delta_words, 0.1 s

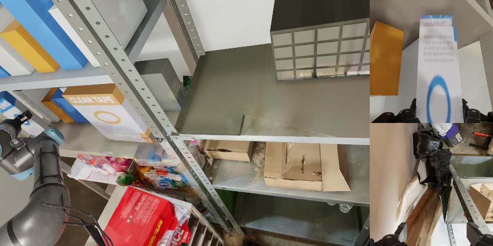R 406 501 130, 11 88 46, -97 -1 26, 87. L -961 539 715, -36 34 87, -92 0 -38, 61. Camera 929, -27 73 63, 94 35 0

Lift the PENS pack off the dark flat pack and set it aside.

L left 4 down 5 away 5 close 40
